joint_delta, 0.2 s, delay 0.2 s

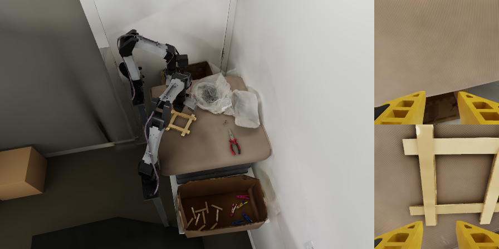R joints 56 132 122 -82 0 91, 248 55 88, -2 -2 -100, -57 -82 3, 31. L joints -6 85 56 -61 1 100, 238 288 71, -2 0 -100, -96 27 2, 32. Camera 107 -809 1262, 11 53 -84, 98 -21 0

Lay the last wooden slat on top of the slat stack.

R500409479455502500501 L500500500500500500501
